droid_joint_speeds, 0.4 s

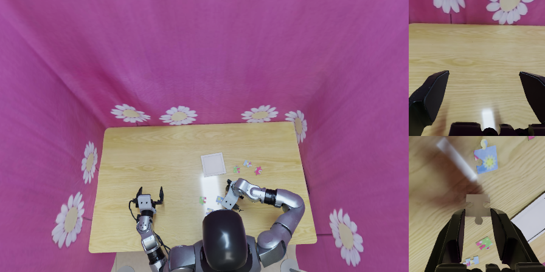R joints -66 -54 66 -23 -21 18 72, 239 -70 56, 9 17 -98, 63 76 19, 28. L joints 7 23 33 -26 -25 32 -27, 271 278 99, 94 -9 -31, -9 -100 2, 82. Camera 53 55 1151, 39 -3 -92, -9 -100 -1

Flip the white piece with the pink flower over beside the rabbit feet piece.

[-0.01, -0.12, 0.35, -0.20, -0.80, 0.16, 0.05, 0.80, 0.00, 0.00, 0.00, 0.00, 0.00, 0.00, 0.00, 0.00]
